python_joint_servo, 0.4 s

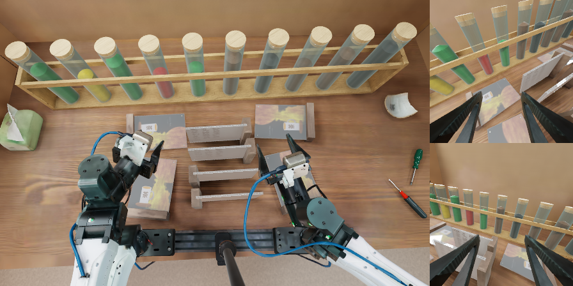R joints 48 28 3 26 30 -9, 233 -121 234, 96 29 3, 29 -95 14, 73. L joints 2 35 17 -7 23 20, 267 196 187, 85 -35 -39, -43 -89 -15, 61. Camera 62 27 786, 31 -1 -95, -2 -100 0
right.servo_j([0.845, 0.487, 0.056, 0.459, 0.526, -0.151])
right.gripper.move(0.073)
left.servo_j([0.030, 0.617, 0.293, -0.117, 0.395, 0.346])
left.gripper.move(0.061)

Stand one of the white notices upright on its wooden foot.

right.servo_j([1.006, 0.739, 0.072, 0.780, 0.634, -0.144])
left.servo_j([-0.075, 0.957, 0.571, -0.294, 0.538, 0.633])
left.gripper.move(0.060)
